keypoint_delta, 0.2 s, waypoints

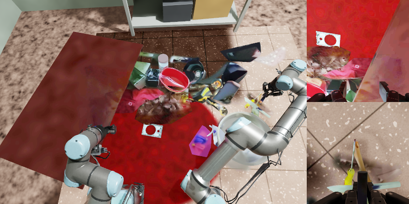R 715 1129 526, -9 99 -10, 75 -1 -67, 19. L -313 836 234, 0 87 49, -100 -1 1, 61. Camera 1266, -7 91 40, 100 8 0

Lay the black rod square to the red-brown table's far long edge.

R426414485516500490487500515 L500500500496500500505500500
